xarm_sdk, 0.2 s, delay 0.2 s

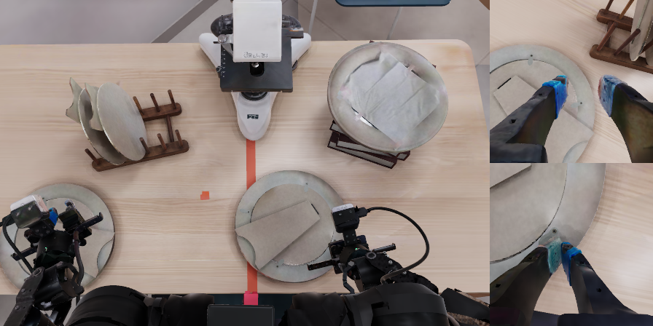R 173 -183 31, 38 6 -92, 22 -98 3, 0. L 231 347 153, 78 24 -58, 40 -91 15, 27. Camera 7 3 998, 34 1 -94, -2 -100 -1
right.set_servo_cartesian([172.7, -183.2, 31.1, 178.4, -22.6, 13.3])
right.set_gripper_position(0)
left.set_servo_cartesian([230.8, 346.9, 153.1, 165.7, -53.0, 35.1])
left.set_gripper_position(243)

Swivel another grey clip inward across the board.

right.set_servo_cartesian([176.5, -159.0, 30.1, 180.0, -21.8, 13.5])
left.set_servo_cartesian([229.5, 348.1, 151.7, 165.6, -53.3, 34.9])
left.set_gripper_position(231)
